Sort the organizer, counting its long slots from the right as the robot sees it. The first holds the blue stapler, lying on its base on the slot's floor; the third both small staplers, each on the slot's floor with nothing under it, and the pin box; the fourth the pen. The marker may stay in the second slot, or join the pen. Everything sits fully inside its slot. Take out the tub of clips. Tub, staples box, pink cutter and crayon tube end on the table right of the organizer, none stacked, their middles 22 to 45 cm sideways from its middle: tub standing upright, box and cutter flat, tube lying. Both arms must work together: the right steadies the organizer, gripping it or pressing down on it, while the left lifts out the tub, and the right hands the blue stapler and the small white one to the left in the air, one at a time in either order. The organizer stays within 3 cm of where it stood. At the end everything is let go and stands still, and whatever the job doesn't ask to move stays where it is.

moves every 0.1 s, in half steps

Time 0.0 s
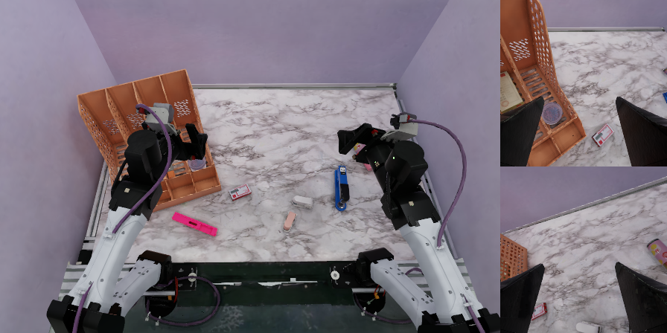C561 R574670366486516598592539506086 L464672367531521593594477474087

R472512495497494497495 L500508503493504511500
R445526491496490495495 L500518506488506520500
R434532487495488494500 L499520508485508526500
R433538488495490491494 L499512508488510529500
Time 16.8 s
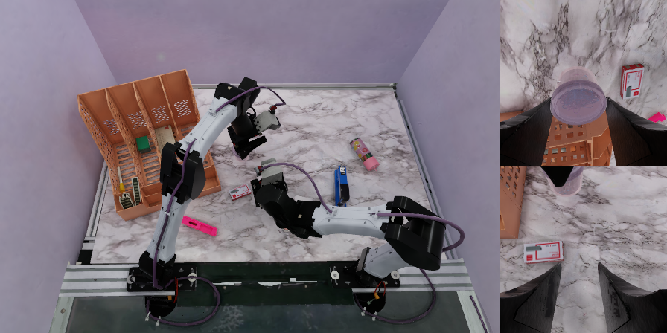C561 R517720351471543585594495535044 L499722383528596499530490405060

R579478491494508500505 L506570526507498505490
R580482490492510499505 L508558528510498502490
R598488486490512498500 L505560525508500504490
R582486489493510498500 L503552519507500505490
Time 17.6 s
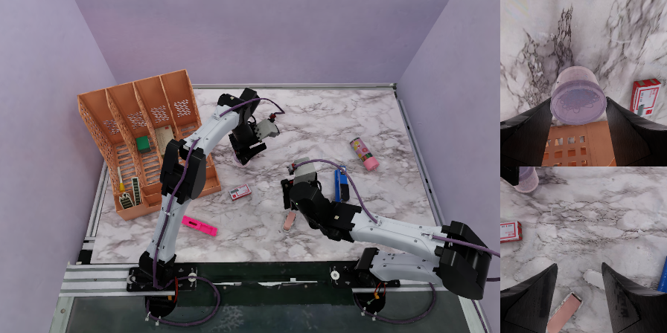C561 R540717348477549584596495529053 L500733384528596499530490405060

R582494486490516501505 L501526517508500504490
R584500482489518499505 L502522514507500505490
R600504479486522499500 L499522511507500505490
R583500480489520499500 L499520511504500505490
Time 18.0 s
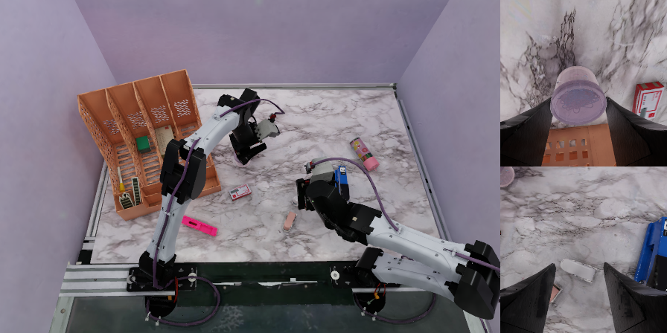C561 R551716347483553583597496522058 L500733385528596500530491405060

R584500479489522499506 L499520511504500505490
R586504478486524499506 L499518511504500505490
R603504476484528500500 L499518511504500505490
R584502479488524502500 L499518511504500505490
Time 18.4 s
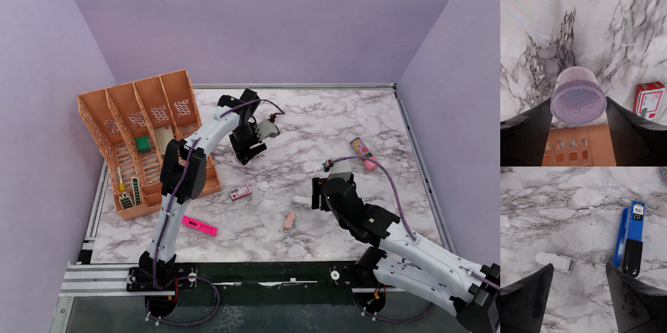C561 R563715345492556582599497512063 L500734385528596500531491405060

R583506477488526502505 L499516511504500505490
R577510477487526500505 L499516508
R580512477487528500500 L500516506
R576508478488526502500 L500516503
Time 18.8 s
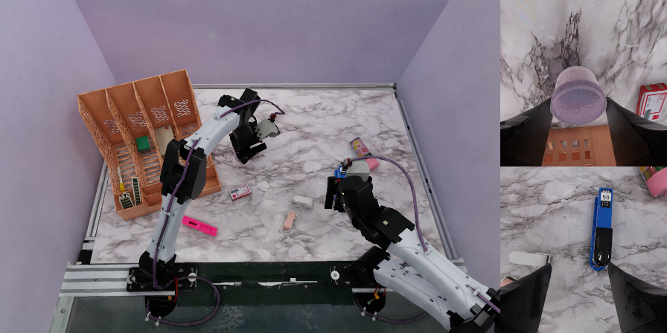C561 R574715343501560580600498500068 L500734386527596502531494405060

R549504480491518502500 L501516502
R532516489493512501500 L500516500
R520522493494508500500 L500516500
R520526499497508500500 L500516500
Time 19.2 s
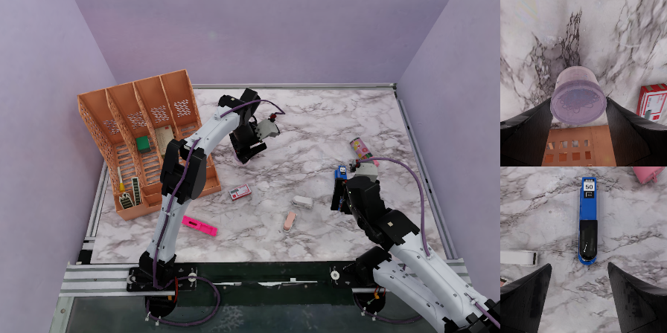C561 R579718341505564577600498494068 L500734386527596503531494405060

R518518503500508500500 L500516500
R513510510504506502500 L500516500
R510504512505506503500 L500516500
R509502514507506502500 L500516500
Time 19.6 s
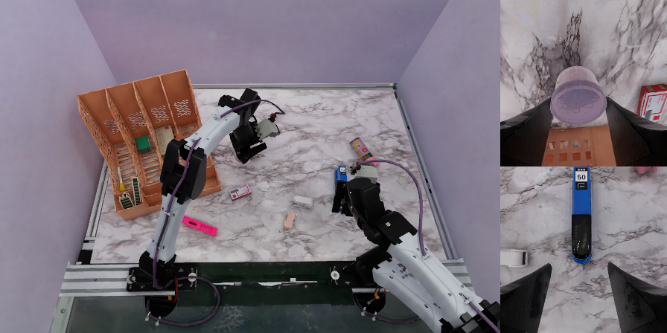C561 R581722341507565575600498493068 L500734386527596503531494405060

R509502514507506502500 L500516500
R507498512507506502500 L499516498
R507494512507506502500 L499516498
R506490510507506502500 L499516498
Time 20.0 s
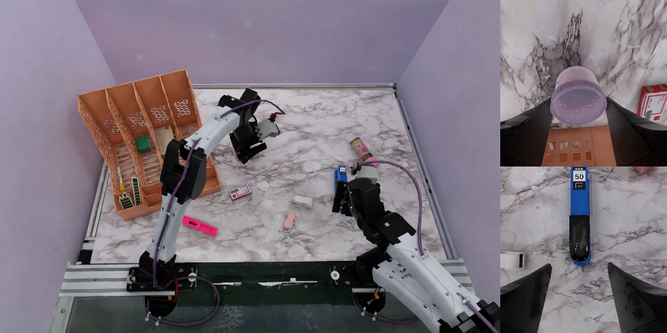C561 R582723342507565576600498492068 L500734386527596503531494405060

R505488509507506502500 L499514498
R504490507504506502500 L499514498
R505490506504506502500 L499514498
R505490506504506502500 L499514498
R505488506507506502500 L499514498
R505488506507506502500 L499512498
R505488506506506500500 L499512498
R505490506504506502500 L499512498
R505490506504506502500 L499512498
R505488506506506500500 L499512498
R505488506506506500500 L499512498
R505488506506506500500 L499512498
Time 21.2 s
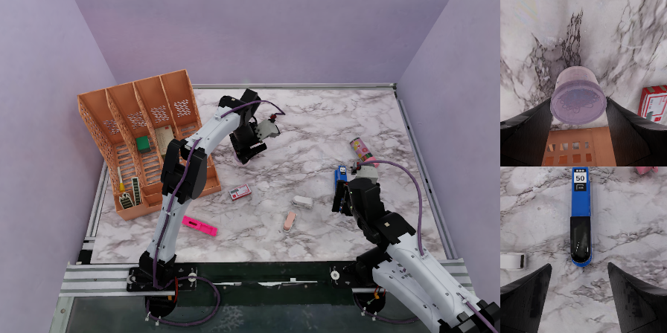C561 R582723342507565576600498492068 L500735386527596502531494405060

R506488508506506500500 L499508498
R506488508507506502500 L499504498
R506490508506506500500
R505490506504506502500
R507492505504506502500
R507490505504506502500
R505490506504506502500
R505492506503506500500
R505492506504504502500
R505490506506504500500
R506512513506504500500
R507540520
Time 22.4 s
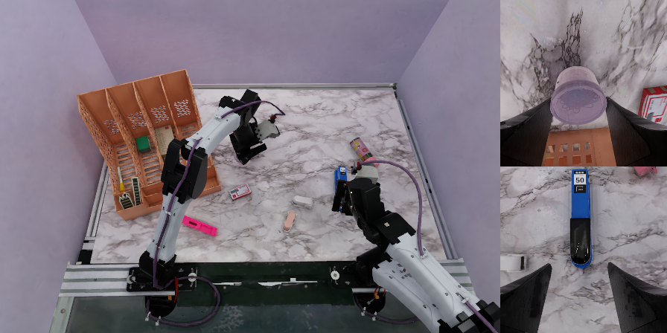C561 R582724343507564577600499492068 L500735386527596502531494405060

R509556526503502500500
R506552532
R500528534509498505500
R492512538514498507500
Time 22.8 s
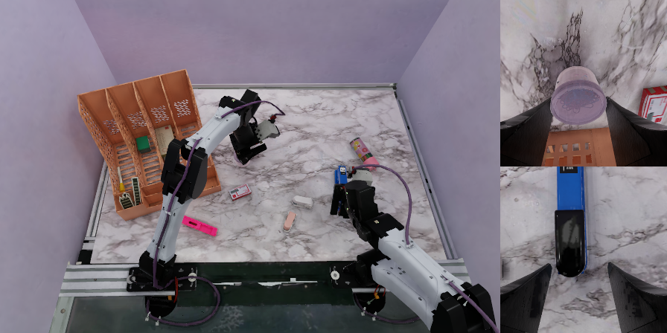C561 R584736344509568573600496491068 L500735386527596502531494405060

R494504536515498506500
R494504534514500504500
R498504525510500502500
R498498523511500504500
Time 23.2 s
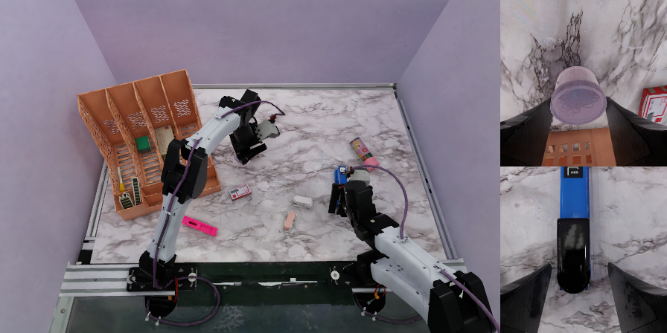C561 R583739346507566575600497493068 L500735386527596502531494405060

R498498520510502502500
R500502516508502504500
R502508512507502502500
R502504512507502502500
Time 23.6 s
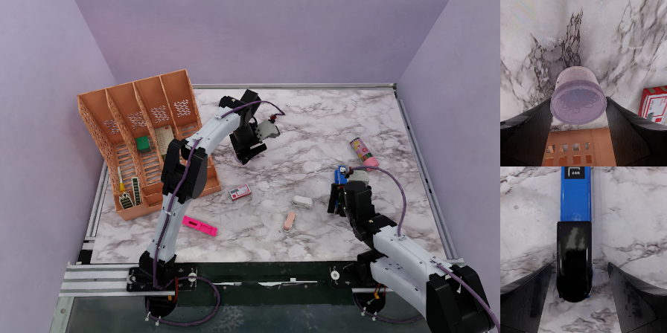C561 R583741347507565575600498493068 L500735386527596502531494405060

R502498512507502502500
R502492512507502502500
R502494509
R502494506
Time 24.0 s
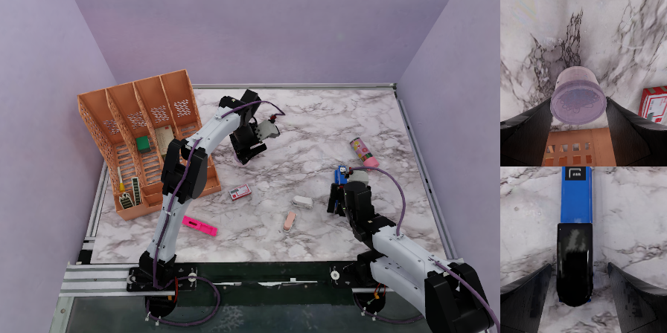C561 R583741348506564576600499493068 L500735386527596502531494405060

R502494506
R502494506
R502492506
R502492506
R502494506
R502494506
R502494506
R502494506
R502494506
R504494505
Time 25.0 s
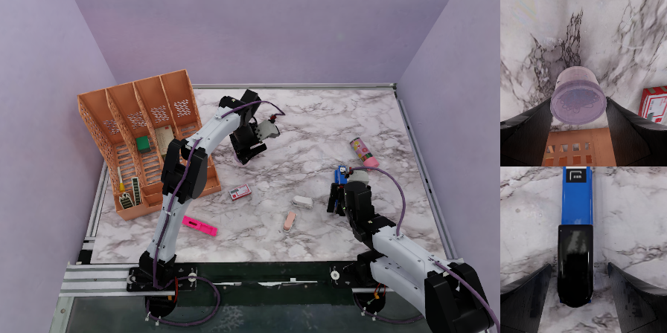C561 R583741348506564577600499493068 L500735386527596502531494405060

R503496503
R503496503
R501496502
hold
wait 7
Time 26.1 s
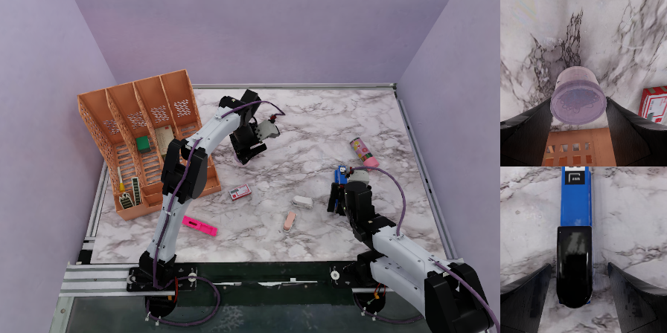C561 R583741349506563577600499493068 L500735386527596502531494405060

R501498502500502500460 L499502498500500500518
R501498502500502500460 L499502498500500500518
R503500500499502498460 L500502500500500500516
R503500500499502498465 L504490505
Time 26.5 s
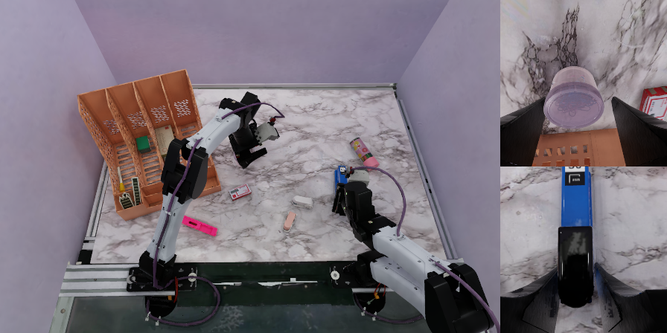C561 R583740349506563577600499493037 L500737385526597501531492405077

R503500500499502498465 L505486509
R503500500499502498465 L504486507
L504486507
L504486507
L504486507
L504456507
L504426507
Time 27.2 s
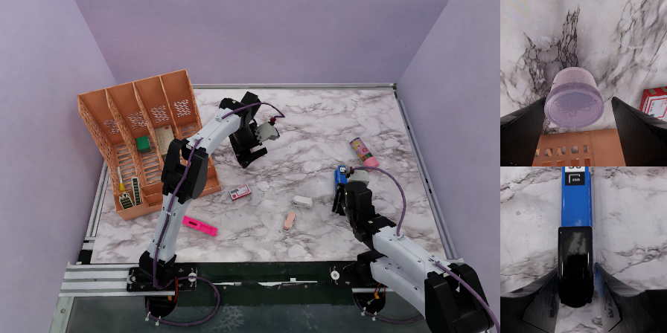C561 R583740349506563577600499492037 L500736386526597502531493405077

L502422506
L496414495500502497500
L486418478495502497500
L482422473493502498500
